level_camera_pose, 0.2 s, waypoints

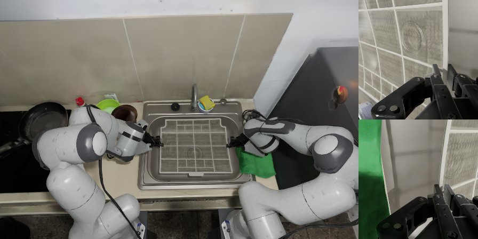R 282 1195 510, -59 81 1, -81 -59 2, 11. L -116 1179 509, 63 78 3, -78 63 -1, 16. Camera 1208, -1 87 50, 100 1 0
R571799378441581501419441502011 L471795377563578503422563499016

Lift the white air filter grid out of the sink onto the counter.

R570799378440580501420440502000 L471795377563578503422563498000
